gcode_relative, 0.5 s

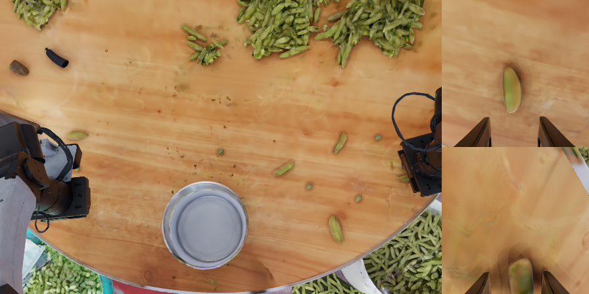R 366 -282 13, 0 0 -100, -96 -27 0, 33. L 293 350 49, 0 0 -100, 12 -99 0, 32. Camera 192 28 836, 26 6 -96, 2 -100 -6

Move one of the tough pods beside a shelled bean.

T1 G91 G1 X0.0 Y0.2 Z0.7 A-0.1 B0.0 C0.1 S21.9
T2 G91 G1 X0.0 Y0.0 Z0.0 A0.0 B0.0 C0.0 S21.7
